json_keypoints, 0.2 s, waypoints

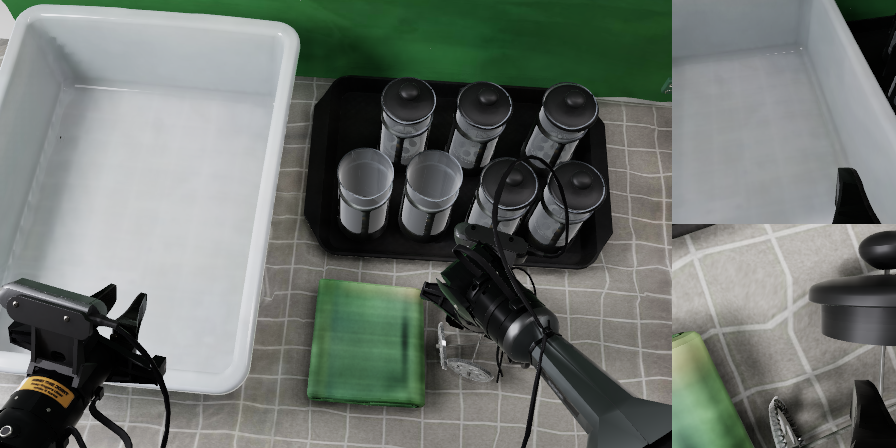R 329 -140 70, 14 -20 -97, -31 -94 15, 22. L 244 249 288, 84 -17 -51, -20 -98 0, 25. Camera 14 21 1014, 42 3 -91, 8 -100 0
{"right": {"points": [312.2, -115.6, 186.7, 336.0, -119.9, 67.3, 323.0, -159.5, 73.5]}, "left": {"points": [143.4, 269.5, 349.5, 240.0, 227.0, 288.0, 249.0, 271.3, 288.2]}}

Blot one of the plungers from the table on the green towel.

{"right": {"points": [314.7, -122.2, 165.4, 337.8, -126.3, 46.0, 325.2, -164.8, 51.9]}, "left": {"points": [143.6, 269.4, 349.4, 240.1, 226.6, 287.9, 249.2, 271.5, 288.1]}}
